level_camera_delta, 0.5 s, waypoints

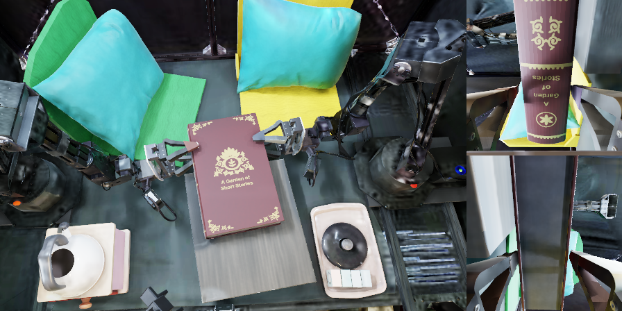R 58 686 319, -98 1 -21, 0 -100 -2, 60. L -92 682 295, 97 -1 24, 1 100 2, 60. Camera 793, 0 92 39, 100 0 0

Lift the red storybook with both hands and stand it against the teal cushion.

R500501500500500498500 L501501496500501501500
